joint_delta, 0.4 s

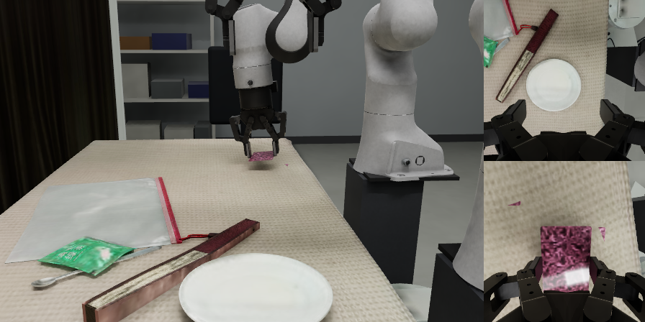R joints -2 -5 -4 -169 -1 157 53, 292 -278 43, -13 1 -99, -97 22 13, 54. L joints -1 -40 0 -154 0 111 46, 324 250 294, -4 0 -100, -100 2 4, 85. Camera 378 773 304, -4 -96 -26, -100 4 0

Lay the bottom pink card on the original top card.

R509491507482501472518490
